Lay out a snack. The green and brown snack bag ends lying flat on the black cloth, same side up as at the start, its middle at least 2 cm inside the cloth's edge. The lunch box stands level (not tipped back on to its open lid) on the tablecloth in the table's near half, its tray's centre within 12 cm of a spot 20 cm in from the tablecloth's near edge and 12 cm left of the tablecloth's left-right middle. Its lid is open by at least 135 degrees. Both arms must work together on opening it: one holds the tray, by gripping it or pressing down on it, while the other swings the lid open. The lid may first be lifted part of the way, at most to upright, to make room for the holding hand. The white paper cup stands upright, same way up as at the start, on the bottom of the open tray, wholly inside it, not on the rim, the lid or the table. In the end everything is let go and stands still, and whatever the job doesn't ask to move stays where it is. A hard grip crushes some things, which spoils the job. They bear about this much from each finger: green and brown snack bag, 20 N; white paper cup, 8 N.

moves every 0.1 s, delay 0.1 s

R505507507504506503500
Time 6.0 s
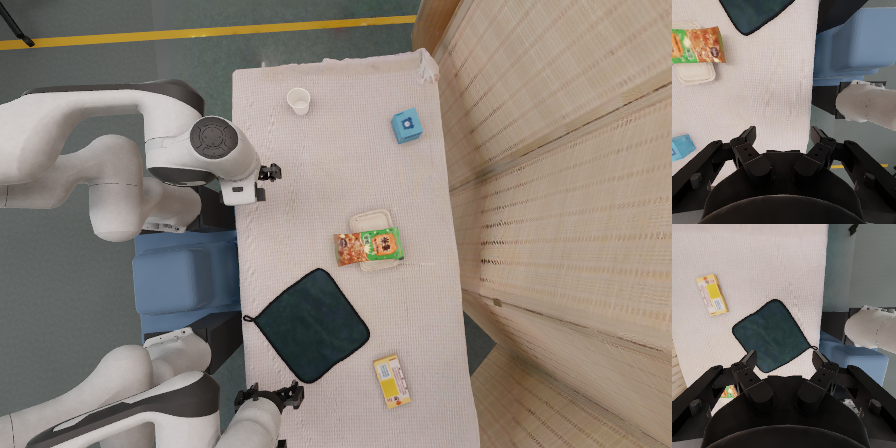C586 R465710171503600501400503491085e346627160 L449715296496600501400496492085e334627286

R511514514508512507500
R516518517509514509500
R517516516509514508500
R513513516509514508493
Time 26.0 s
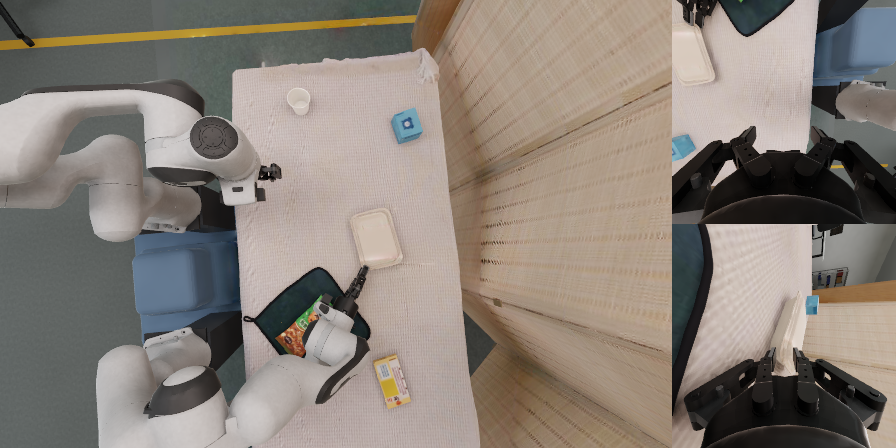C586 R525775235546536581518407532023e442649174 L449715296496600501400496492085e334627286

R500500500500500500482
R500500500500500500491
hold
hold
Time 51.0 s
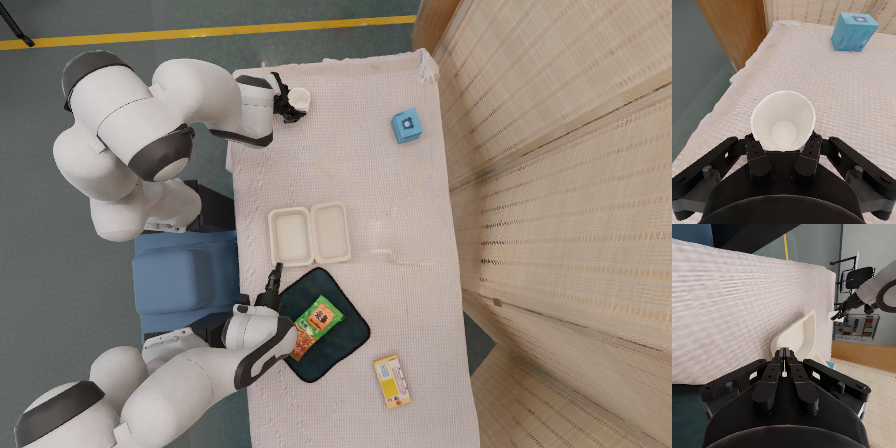C586 R456773239515559579512419558002e411626178 L472779374562574524537500407058e416636305

hold
hold
hold
hold
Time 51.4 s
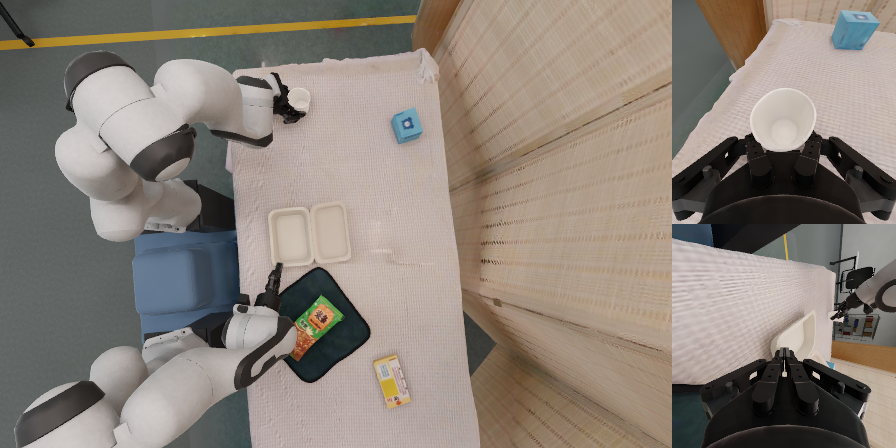C586 R456773239515559579512419558002e411626178 L472780374562574524537500407058e416637305

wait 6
L500494499
L500489499
L500484500
L500485500
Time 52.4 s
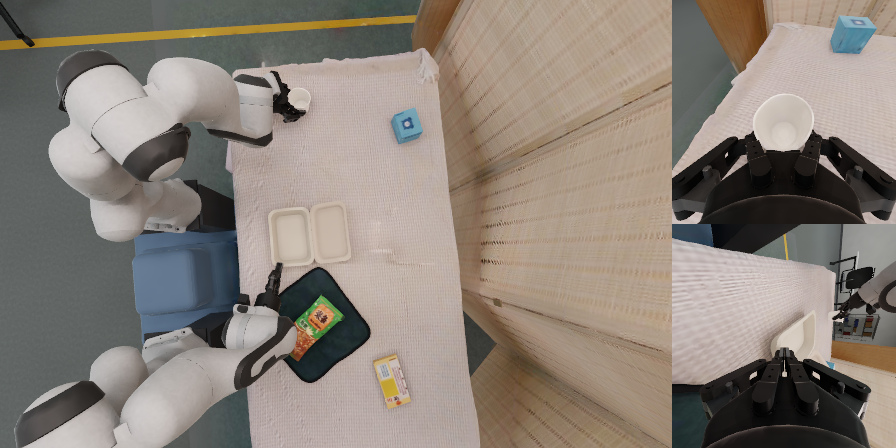C586 R456773239515559579512419558002e411626178 L472776374562574525537500407058e414635305

L500479500
L500473499
L499480499
L499495499
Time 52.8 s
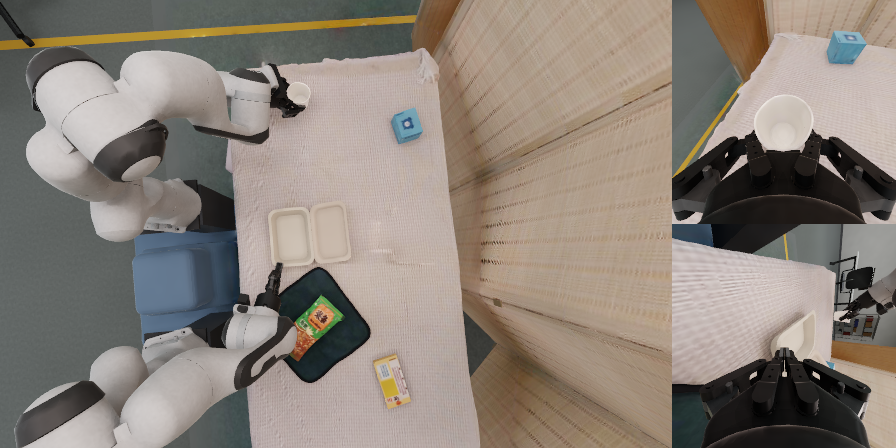C586 R456773239515559579512419558002e411626178 L472767374562574525537500407058e407630304

L500506499
L502503500
hold
hold
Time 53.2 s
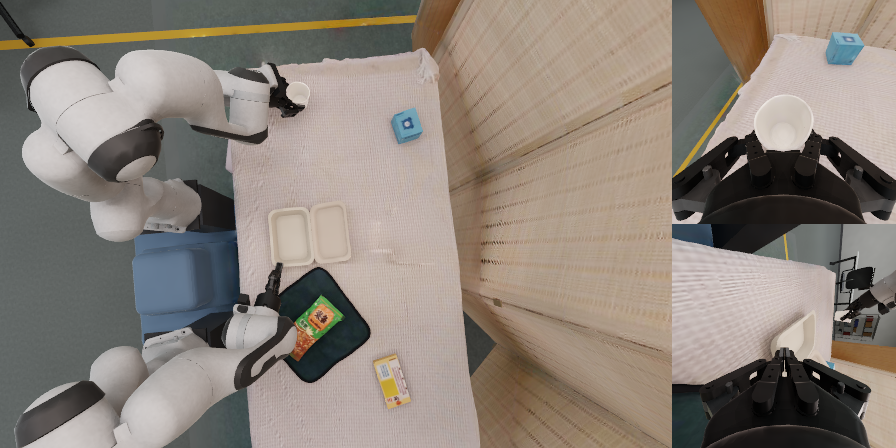C586 R456773239515559579512419558002e411626178 L472767374562574525537500407058e405629303

hold
L499490489500503500500
L498480477500505500500
L496483466500508500500
L496494464500509500500
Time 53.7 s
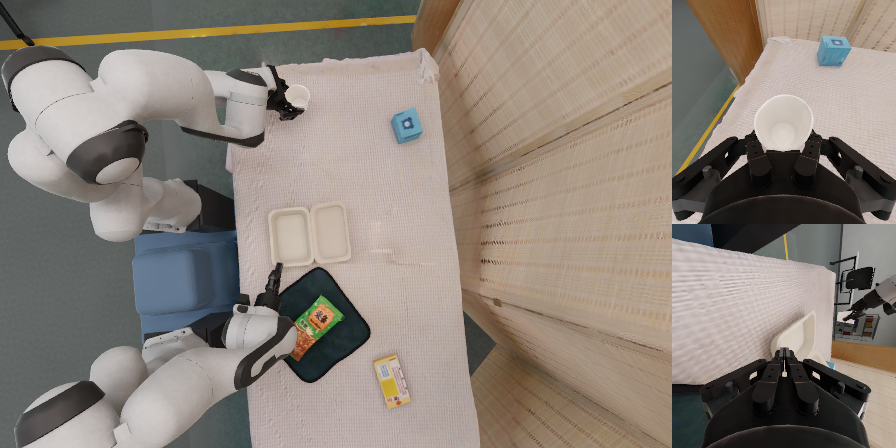C586 R456773239515559579512419558002e411626178 L472762368564574521532500405058e400627302

L496503464500509500500
L499501479500505500500
L498497480500505500500
L497499474500507500500
